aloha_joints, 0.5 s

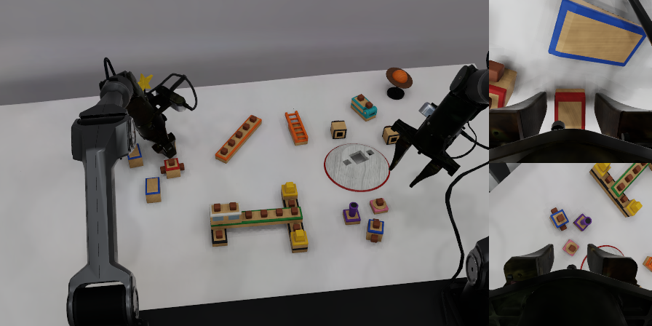R joints -9 100 -54 29 57 20, 279 -250 149, -4 39 -92, 70 66 25, 44. L joints -3 154 -123 -20 56 68, 538 227 18, 16 -30 -94, 87 49 -1, 53. Camera -489 151 1047, 68 -7 -73, -11 -99 0
[-0.045, 2.681, -2.146, -0.341, 0.969, 1.186, 0.54, -0.161, 1.750, -0.935, 0.503, 0.989, 0.348, 0.44]

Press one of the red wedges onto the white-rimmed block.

[-0.052, 2.681, -2.146, -0.341, 0.953, 1.187, 0.54, -0.161, 1.750, -0.935, 0.503, 0.989, 0.348, 0.44]
